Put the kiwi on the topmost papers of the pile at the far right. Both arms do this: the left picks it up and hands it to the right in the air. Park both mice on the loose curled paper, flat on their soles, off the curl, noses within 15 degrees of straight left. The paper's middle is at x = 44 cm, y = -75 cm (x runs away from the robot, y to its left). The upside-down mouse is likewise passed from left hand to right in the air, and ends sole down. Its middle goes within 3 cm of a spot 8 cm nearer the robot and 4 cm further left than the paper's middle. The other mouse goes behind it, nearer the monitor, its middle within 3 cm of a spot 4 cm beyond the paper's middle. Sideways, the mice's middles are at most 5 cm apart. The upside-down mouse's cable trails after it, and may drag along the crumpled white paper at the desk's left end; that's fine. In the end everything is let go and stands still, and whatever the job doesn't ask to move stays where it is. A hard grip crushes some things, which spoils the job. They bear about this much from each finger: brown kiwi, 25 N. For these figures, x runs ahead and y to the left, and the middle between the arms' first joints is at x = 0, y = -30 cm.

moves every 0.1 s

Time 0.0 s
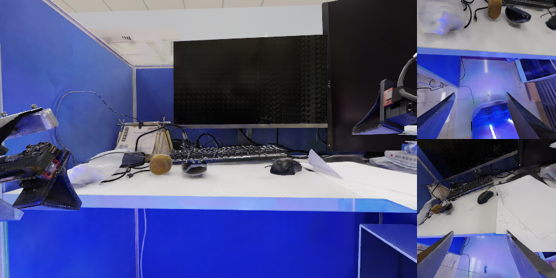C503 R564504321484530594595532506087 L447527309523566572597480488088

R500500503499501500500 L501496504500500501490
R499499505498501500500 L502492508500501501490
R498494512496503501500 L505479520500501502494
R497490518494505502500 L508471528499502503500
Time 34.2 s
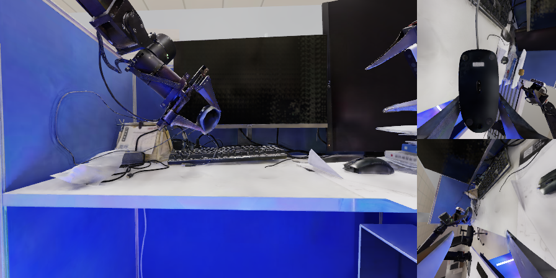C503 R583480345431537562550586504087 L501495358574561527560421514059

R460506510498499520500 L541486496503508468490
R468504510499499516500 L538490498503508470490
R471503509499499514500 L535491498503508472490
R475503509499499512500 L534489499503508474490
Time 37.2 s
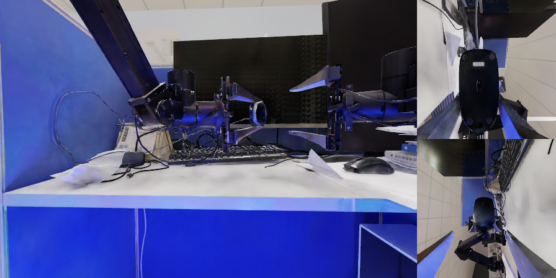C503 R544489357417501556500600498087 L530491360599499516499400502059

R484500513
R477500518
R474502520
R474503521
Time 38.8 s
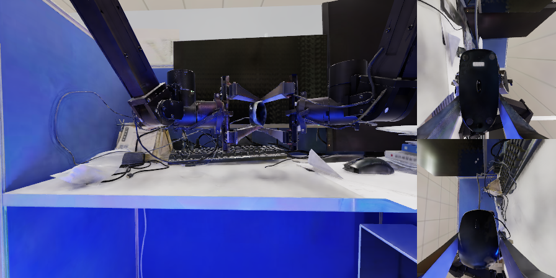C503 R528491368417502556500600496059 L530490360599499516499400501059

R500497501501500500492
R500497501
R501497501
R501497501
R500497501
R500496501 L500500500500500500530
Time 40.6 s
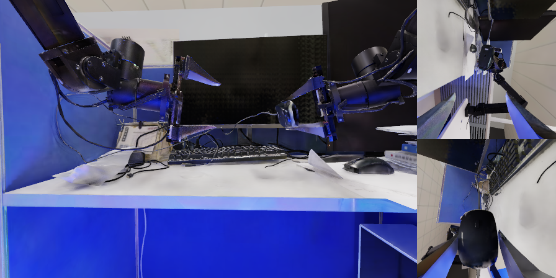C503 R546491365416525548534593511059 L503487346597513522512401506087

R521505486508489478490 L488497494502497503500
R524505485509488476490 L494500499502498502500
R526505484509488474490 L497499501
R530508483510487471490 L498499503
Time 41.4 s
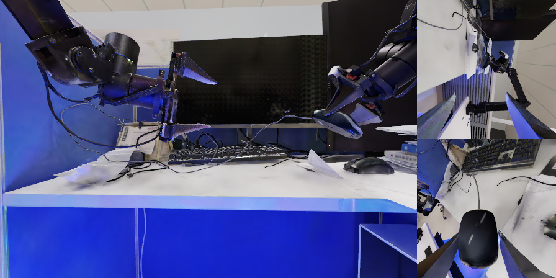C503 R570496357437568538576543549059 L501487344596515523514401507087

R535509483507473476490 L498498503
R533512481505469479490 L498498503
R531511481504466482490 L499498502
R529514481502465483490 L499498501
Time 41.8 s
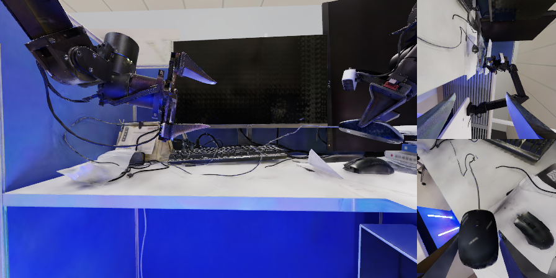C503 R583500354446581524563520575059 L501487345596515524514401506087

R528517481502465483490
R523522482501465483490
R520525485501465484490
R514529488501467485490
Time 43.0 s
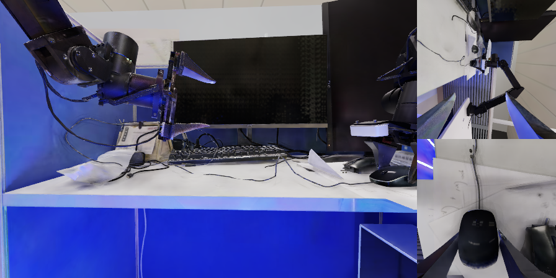C503 R597526349474597501499499600063 L501487345596515524514401505087

R497502496498499501523
R499494495498500501516
R501486495
R504469493
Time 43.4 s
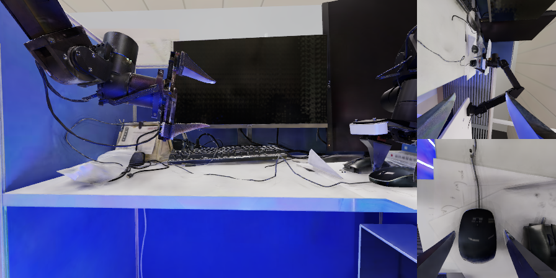C503 R597525349474597500498499600082 L501487345596515524514401505087

R505455492
R503448489
R499448486497499502500
R496455485496499502500
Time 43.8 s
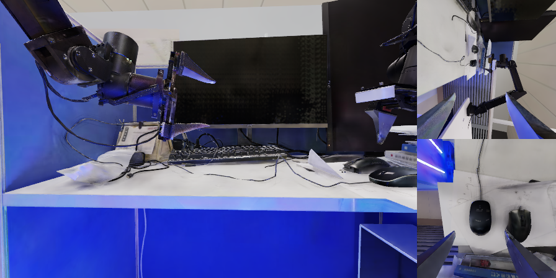C503 R600508349475597502498498600082 L501487345596515524514401505087

R494463485496500502500
R494477487496500502500
R495486489497500502500
R496493492498500502500
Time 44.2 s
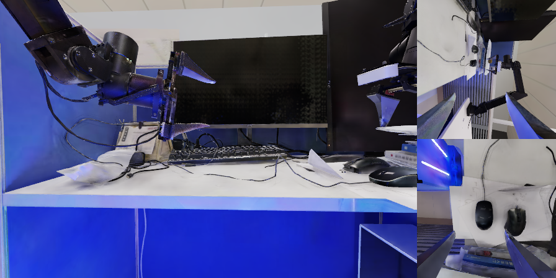C503 R599498347474597500498499600082 L501487345596515524514401505087

R497495493
R497496494
R497497494
R497497494
R497497494
R497497494
R496497494
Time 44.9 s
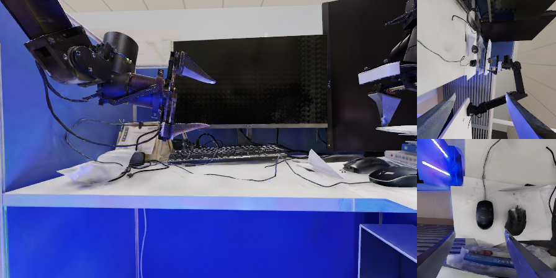C503 R599497346474597500498499600082 L501487345596515524514401505087

R497497496
R498498498
R498499499
R498499499
R498499499
R498499499
R498499499
R498499499
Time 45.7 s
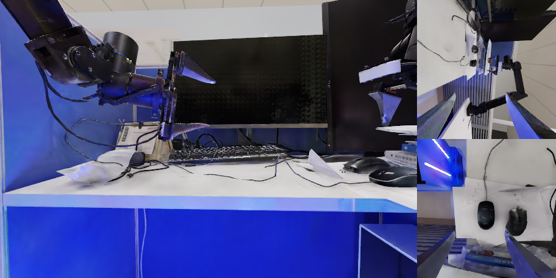C503 R599497346474596499498500600082 L501487345596515524514401505087

R498499499
hold
hold
hold
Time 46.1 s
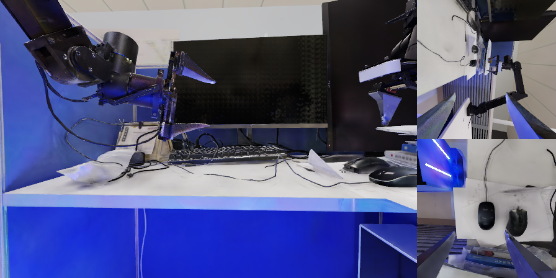C503 R599497345473596499498500600082 L501487345596515524514401505087

hold
hold
hold
hold
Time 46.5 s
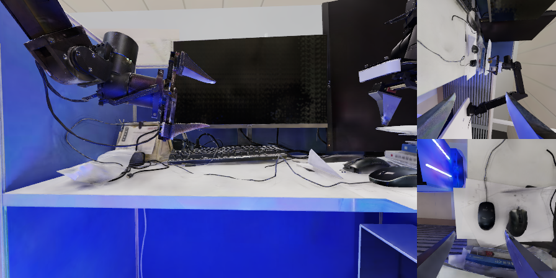C503 R599497345473596499498500600082 L501487345596515524514401505087

hold
hold
hold
hold
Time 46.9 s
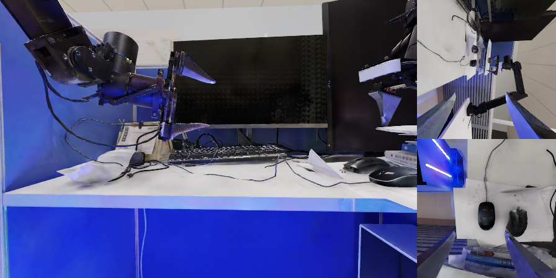C503 R599497345473596499498500600082 L501487345596515524514401505087

hold
hold
hold
hold
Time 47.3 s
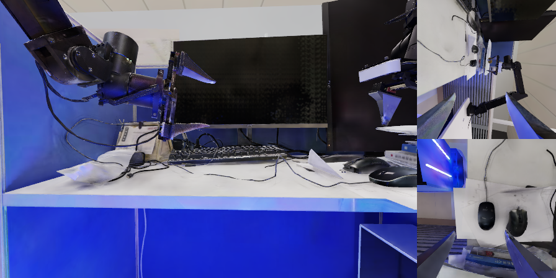C503 R599497345473596499498500600082 L501487345596515524514401505087

done
